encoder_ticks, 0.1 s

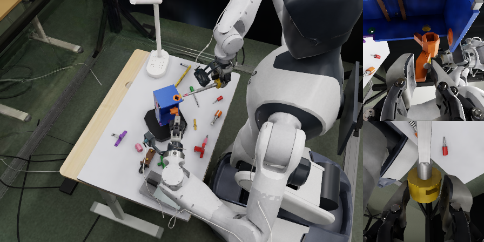R joints 42 -57 -29 -127 41 34 69, 254 -101 230, 0 0 -100, 70 -71 0, 40. L joints 96 -45 -72 -104 -45 -13 -52, 361 120 215, 30 -95 7, -4 5 100, 20. Camera 110 743 1244, 19 -51 -84, -94 -35 0
2526,1401,1716,600,2509,2437,2827,40,3137,1541,1226,866,1535,1896,1457,20

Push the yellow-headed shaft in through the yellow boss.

2527,1395,1713,606,2510,2437,2826,0,3137,1541,1226,866,1535,1896,1457,0
